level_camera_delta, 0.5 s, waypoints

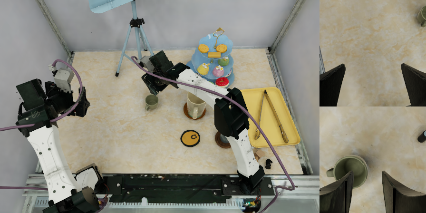R -57 844 579, -48 77 42, 67 1 74, 42. L -329 678 412, 22 59 78, 96 0 -27, 87. Camera 950, -3 87 49, 100 4 0

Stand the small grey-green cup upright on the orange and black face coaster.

R492572493500497499501 L500500500500500500501
